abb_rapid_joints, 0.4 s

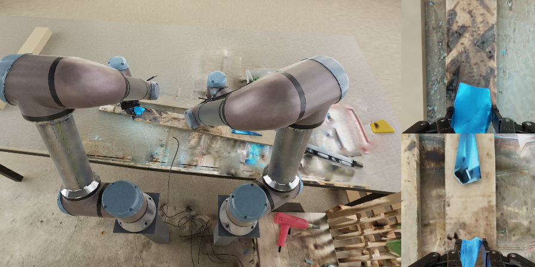R joints -60 -104 -128 -38 90 -47, 452 -102 51, 0 0 -100, -98 22 0, 31. L joints 87 -68 116 -138 -91 -82, 524 310 46, -1 0 -100, -98 18 1, 54. Camera -189 -41 976, 53 0 -85, 3 -100 2
T_ROB_R: MoveAbsJ [-60.1,-104.0,-128.1,-38.1,89.8,-47.0], vmax, fine, tool0;
T_ROB_R: g_MoveTo 31.3;
T_ROB_L: MoveAbsJ [87.4,-67.7,116.5,-138.1,-90.6,-82.1], vmax, fine, tool0;
T_ROB_L: g_MoveTo 54.3;

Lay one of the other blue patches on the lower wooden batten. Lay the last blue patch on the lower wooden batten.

T_ROB_R: g_MoveTo 0.4;
T_ROB_L: MoveAbsJ [86.5,-68.2,116.9,-138.2,-90.7,-83.1], vmax, fine, tool0;
T_ROB_L: g_MoveTo 13.6;
